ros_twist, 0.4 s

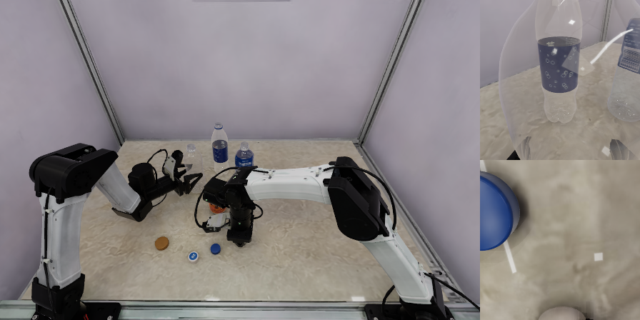R 206 3 15, 1 0 -100, 99 -12 1, 29. L 430 170 90, 67 -74 -8, -74 -67 -1, 59. Camera -173 -1 652, 76 1 -65, 1 -100 -1

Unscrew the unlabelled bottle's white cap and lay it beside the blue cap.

right_twist: {linear: {x: 0.002, y: 0.003, z: 0.000}, angular: {x: 0.00, y: 0.00, z: 0.00}}
right_gripper: {position: 0.022}
left_twist: {linear: {x: 0.000, y: 0.000, z: 0.000}, angular: {x: 0.00, y: 0.00, z: 0.00}}
left_gripper: {position: 0.052}
